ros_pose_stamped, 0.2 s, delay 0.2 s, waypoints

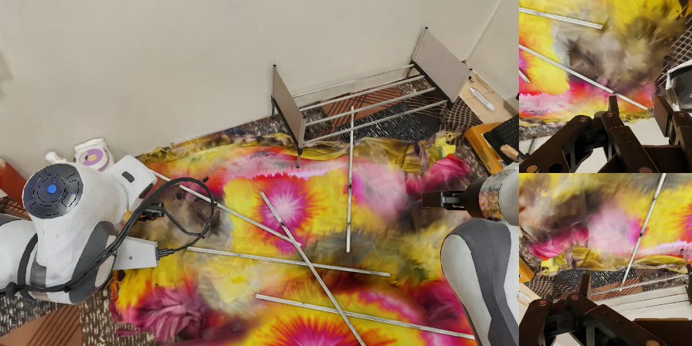R 349 -365 378, 48 -1 -88, 1 100 0, 88. L 337 256 322, 36 2 -93, -8 100 -1, 38. Camera -2 -3 1009, 55 2 -84, 1 -100 -1
right_pose: {position: {x: 0.3489, y: -0.3650, z: 0.3783}, orientation: {x: 0.005, y: 0.969, z: -0.003, w: 0.246}}
right_gripper: {position: 0.0884}
left_pose: {position: {x: 0.3369, y: 0.2563, z: 0.3224}, orientation: {x: -0.042, y: 0.982, z: 0.001, w: 0.185}}
left_gripper: {position: 0.0382}

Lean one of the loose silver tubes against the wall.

left_pose: {position: {x: 0.3303, y: 0.1946, z: 0.3053}, orientation: {x: -0.075, y: 0.989, z: -0.005, w: 0.127}}
left_gripper: {position: 0.0384}
